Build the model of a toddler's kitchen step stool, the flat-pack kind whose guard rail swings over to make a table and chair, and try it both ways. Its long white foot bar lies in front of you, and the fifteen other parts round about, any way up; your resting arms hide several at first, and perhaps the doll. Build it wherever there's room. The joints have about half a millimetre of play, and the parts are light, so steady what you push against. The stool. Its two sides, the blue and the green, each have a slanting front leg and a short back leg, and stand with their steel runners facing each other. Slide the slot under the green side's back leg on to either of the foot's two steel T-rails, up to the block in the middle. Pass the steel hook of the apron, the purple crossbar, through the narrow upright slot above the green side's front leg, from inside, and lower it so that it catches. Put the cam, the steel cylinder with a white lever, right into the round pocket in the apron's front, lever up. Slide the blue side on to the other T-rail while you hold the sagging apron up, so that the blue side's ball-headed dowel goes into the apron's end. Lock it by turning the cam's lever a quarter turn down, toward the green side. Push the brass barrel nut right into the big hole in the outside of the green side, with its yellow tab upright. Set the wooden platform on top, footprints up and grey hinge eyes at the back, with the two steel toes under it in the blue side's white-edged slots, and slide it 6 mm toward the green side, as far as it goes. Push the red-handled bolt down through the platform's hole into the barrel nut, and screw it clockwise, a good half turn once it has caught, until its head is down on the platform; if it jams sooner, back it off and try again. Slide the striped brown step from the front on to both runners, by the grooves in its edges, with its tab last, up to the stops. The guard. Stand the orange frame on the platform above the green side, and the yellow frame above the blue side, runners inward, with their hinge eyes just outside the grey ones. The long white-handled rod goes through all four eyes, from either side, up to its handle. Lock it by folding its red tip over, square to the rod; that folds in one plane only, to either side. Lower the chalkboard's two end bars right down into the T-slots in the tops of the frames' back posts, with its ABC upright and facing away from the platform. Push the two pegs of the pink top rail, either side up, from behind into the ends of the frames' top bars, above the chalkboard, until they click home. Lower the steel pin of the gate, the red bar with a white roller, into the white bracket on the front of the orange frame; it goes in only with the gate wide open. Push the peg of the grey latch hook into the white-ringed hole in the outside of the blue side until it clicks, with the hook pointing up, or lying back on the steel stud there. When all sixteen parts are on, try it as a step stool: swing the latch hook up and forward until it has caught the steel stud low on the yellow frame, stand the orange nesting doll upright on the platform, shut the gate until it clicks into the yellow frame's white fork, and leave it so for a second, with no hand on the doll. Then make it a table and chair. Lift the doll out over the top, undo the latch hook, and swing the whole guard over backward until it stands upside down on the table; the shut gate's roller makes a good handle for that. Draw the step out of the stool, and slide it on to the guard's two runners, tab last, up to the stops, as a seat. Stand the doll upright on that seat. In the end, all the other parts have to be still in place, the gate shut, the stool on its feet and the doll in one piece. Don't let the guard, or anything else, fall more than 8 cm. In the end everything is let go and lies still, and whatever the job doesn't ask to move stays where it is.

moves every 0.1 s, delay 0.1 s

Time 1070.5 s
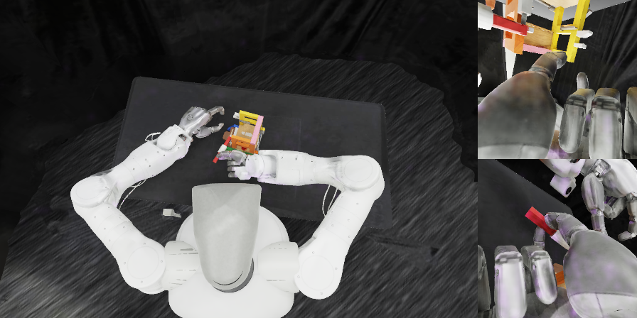C572 R477773343402508518493401509009e582704304 L480764379573560531504450586031e387724293

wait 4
R500501500500500499494
R500501500
R500502501500501499494
R500503501
R500503500
